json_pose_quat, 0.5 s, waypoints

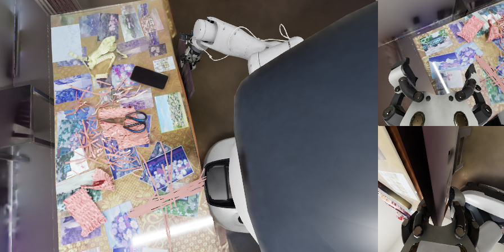R 210 -588 -29, 40 5 -92, -91 -12 -40, 38. L 459 343 197, 78 -22 -59, -29 -96 -2, 121. Camera 226 1 891, -2 -28 -96, -100 6 0
{"right": {"position": [0.210, -0.588, -0.029], "rotation": [0.155, -0.735, 0.646, -0.136], "gripper": 0.038}, "left": {"position": [0.459, 0.343, 0.197], "rotation": [0.058, 0.881, -0.132, 0.450], "gripper": 0.121}}

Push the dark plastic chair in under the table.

{"right": {"position": [0.195, -0.590, 0.047], "rotation": [0.129, -0.738, 0.652, -0.116], "gripper": 0.063}}
